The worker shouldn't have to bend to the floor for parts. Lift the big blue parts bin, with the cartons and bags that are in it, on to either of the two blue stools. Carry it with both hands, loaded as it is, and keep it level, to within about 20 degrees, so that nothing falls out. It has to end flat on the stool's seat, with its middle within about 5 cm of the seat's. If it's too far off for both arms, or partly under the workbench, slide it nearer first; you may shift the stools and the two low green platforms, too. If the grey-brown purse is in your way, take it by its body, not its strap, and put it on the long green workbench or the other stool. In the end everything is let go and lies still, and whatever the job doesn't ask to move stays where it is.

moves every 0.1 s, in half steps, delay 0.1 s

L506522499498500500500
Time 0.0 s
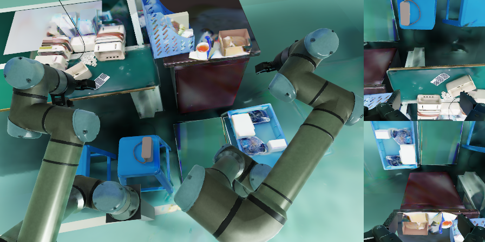C563 R585671394495588547401501488088 L402668372494587548401500488088

L514544500494500499500
L526580501490502500500
L535600500486502500500
L543630500482504499500
L545638500482502499500
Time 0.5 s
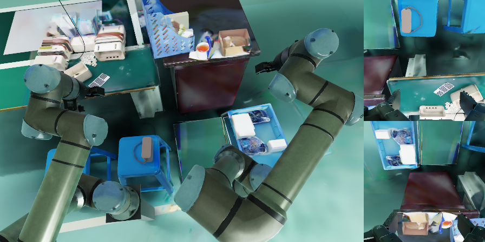C563 R585671394495588547401501488088 L407683372495591542401499489088

L549646501480504498500
L549644501480502498500
L547646500480502498500
L547646500482502499500
L547644500482504499500
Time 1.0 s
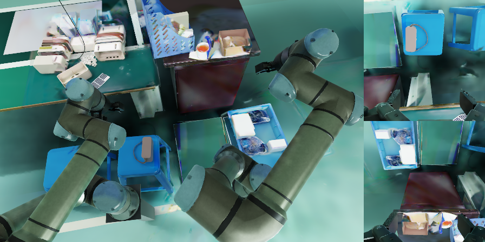C563 R585671394495588547401501488088 L418717372497596528400499491088

L549644501480504498500
L547646498480502498500
L545648498482502499500
L541648499484502499500
L539648499484504499500
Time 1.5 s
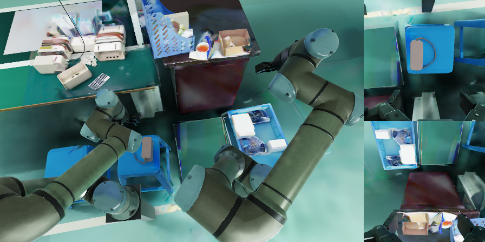C563 R585671394495588547401501488088 L428750372498599513400499493088

L537648498484502499500
L533650498486502500500
L529650499488502500500
L523650498490502498500
L516636499492500499500
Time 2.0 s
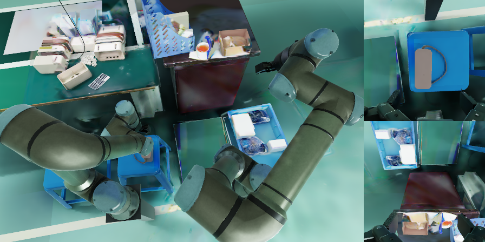C563 R585671394495588547401501488088 L436784372499600503400499495088

L511624498
L504590499
L504568499
L502532500
L502514500
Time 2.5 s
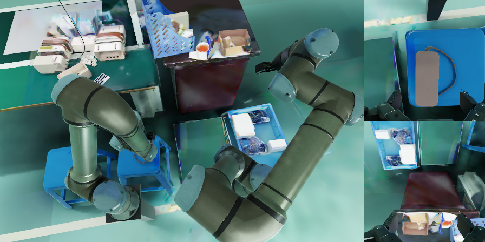C563 R585671394495588547401501488088 L437807372499600500400499495088

hold
hold
L502518502
L499536504
L498568502
L497582504
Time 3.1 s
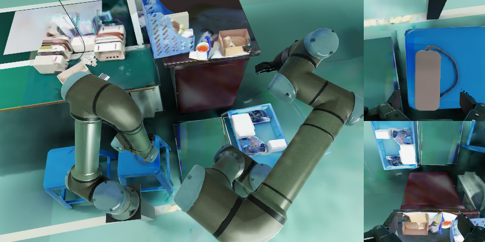C563 R585671394495588547401501488088 L438812372499600500400499495088

L498590502
L498584502
L498576500
L500572500
L500568500
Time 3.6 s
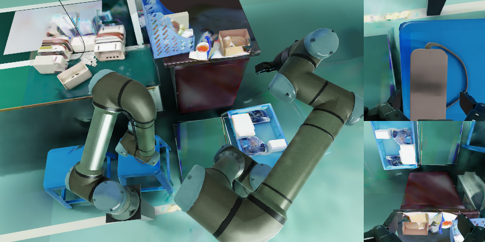C563 R585671394495588547401501488088 L437830372499600500400499495088

L500566498
L500554498498502500489
L500544498498500500489
L500524500500500500467
L500510500500500500477
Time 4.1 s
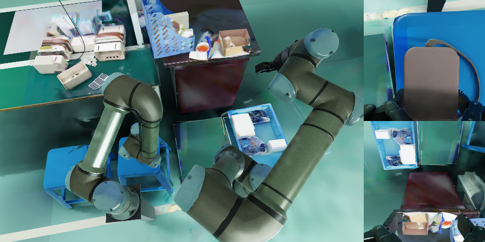C563 R585671394495588547401501488088 L437843372500600499400500496076

L500500500500500500460
L498500498500500500472
L500500500500500500460
L498498500500500500460
L498500498498500502468
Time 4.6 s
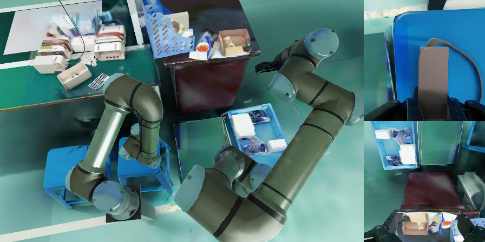C563 R585671394495588547401501488088 L437843373500600500400500496032

L498500498500500500468
L498500498500500502468
hold
hold
hold
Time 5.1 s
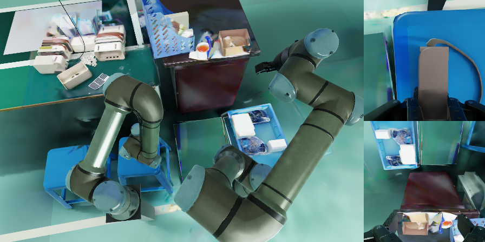C563 R585671394495588547401501488088 L437843373499600500400499496032

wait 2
L498480498
L498456498
L495416505
L496394513
L492370531500496498490
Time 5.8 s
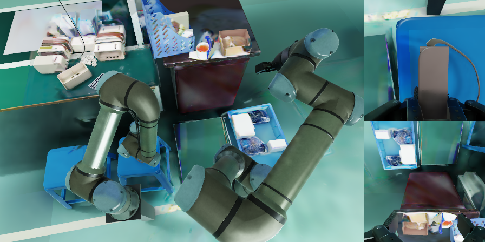C563 R585671394495588547401501488088 L437833373499600499400499496032

L490362543
L488356557500494498490
L487358559502494500490
L487360561502492500490
L487358561502492500490
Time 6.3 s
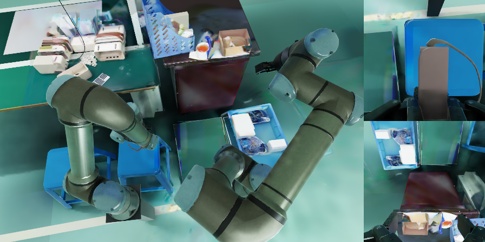C563 R585671394495588547401501488088 L434802383499600499400499491032

L487360563500494500490
L487360561500494500490
L487360561500494500490
L487358559502492500490
L486372554502494500490
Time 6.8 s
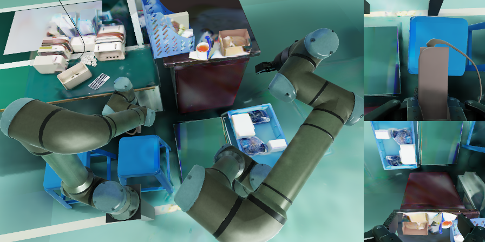C563 R585671394495588547401501488088 L431770397499600499401499486032

L487386549502494500490
L491418537
L495436528
L496470513
L497484506
